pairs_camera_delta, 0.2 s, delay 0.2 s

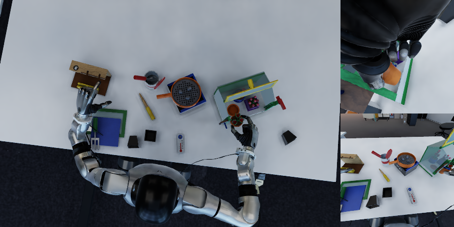R 258 35 1399, -60 -55 58, -71 70 -7, 45, tips -14 -68 136, -15 -127 133, 0 -81 80, 14 -82 76, 29 -85 72. L -246 -81 1349, 80 -54 26, -19 -64 -74, 88, tips -18 36 135, -21 148 127, -1 80 80, 14 84 74, 31 84 74. Camera 1461, 0 -15 -99

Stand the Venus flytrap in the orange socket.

R: position x=+0 y=-30 z=+9 rotation rx=-0.2 ry=+0.4 rz=+0.3 grip=-45 thumb thumb_x=+0 thumb_y=+0 thumb_z=+0 index index_x=+0 index_y=+0 index_z=+0 | L: position x=+0 y=+0 z=+0
